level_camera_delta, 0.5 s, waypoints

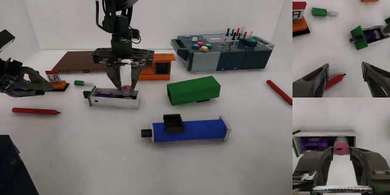R -59 265 407, -1 100 1, 99 1 -13, 31. L -278 255 383, 66 64 39, 75 -54 -39, 49. Camera 324, -1 60 80, 100 1 0

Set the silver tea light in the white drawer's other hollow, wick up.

R501519498498501498489 L500500500500500500501
